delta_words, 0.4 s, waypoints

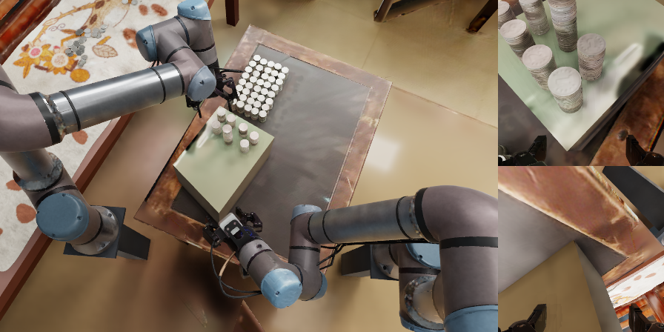R -68 935 209, -48 58 66, -88 -33 -35, 87. L -95 925 518, 12 89 -44, -98 3 -20, 86. Camera 1036, 1 94 35, 100 -1 0

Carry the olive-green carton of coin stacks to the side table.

R right 2 up 32 near 33 tipaway 0 open 1 L left 6 up 30 away 32 open 1
